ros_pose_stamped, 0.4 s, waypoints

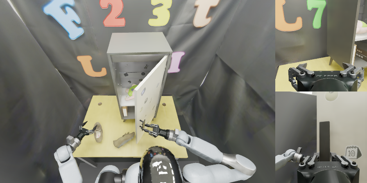R 310 29 497, 25 95 17, 97 -25 0, 30. L 423 474 339, 91 -33 -25, -35 -94 0, 102. Camera -40 72 1266, 67 -1 -74, -1 -100 0
right_pose: {position: {x: 0.3102, y: 0.0294, z: 0.4973}, orientation: {x: -0.509, y: -0.394, z: -0.605, w: 0.469}}
right_gripper: {position: 0.0295}
left_pose: {position: {x: 0.4230, y: 0.4735, z: 0.3387}, orientation: {x: 0.779, y: -0.141, z: 0.602, w: 0.106}}
left_gripper: {position: 0.1018}

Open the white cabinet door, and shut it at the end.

right_pose: {position: {x: 0.2799, y: -0.1057, z: 0.4970}, orientation: {x: -0.462, y: -0.448, z: -0.549, w: 0.533}}
right_gripper: {position: 0.0000}
